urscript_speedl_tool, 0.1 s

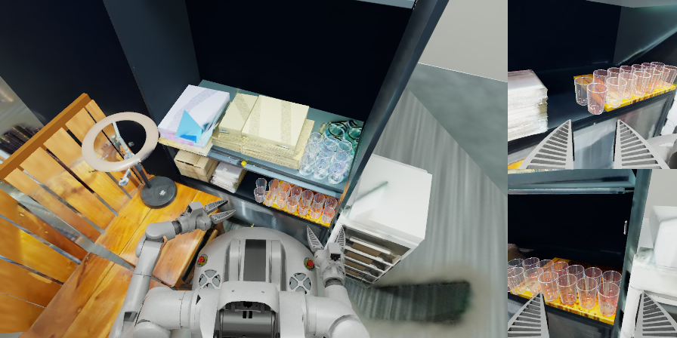R 261 1110 472, 7 36 93, 100 -2 -6, 119. L -126 1194 615, 78 34 52, 58 -10 -81, 55. Camera 1279, -1 82 57, 100 1 0

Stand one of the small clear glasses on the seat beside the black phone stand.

speedl(in_tool([0.000, 0.000, 0.000, 0.00, 0.00, 0.00]), a=5) # right
rq_move(4) # right
speedl(in_tool([-0.001, -0.014, 0.190, -0.75, -0.14, 0.44]), a=5) # left
rq_move(138) # left
